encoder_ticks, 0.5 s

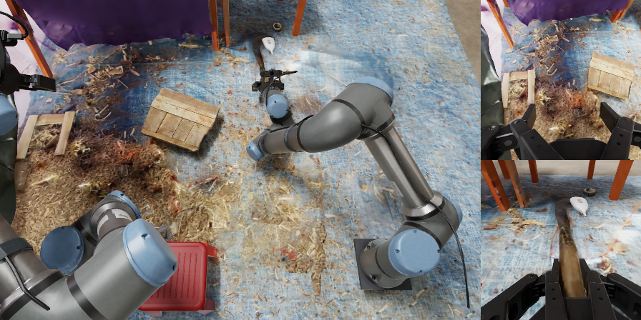R joints -46 -149 -91 20 58 23, 765 -110 47, 84 7 -53, 9 -100 0, 32. L joints -44 -53 -111 -85 70 41, 370 530 477, 48 -1 -88, -1 -100 1, 88. Camera -152 17 1143, 44 -2 -90, 1 -100 2
1528,358,1016,2278,2704,2305,32,1542,1446,783,1080,2845,2518,88

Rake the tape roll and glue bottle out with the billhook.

1543,385,949,2313,2692,2317,0,1542,1446,783,1080,2845,2518,88
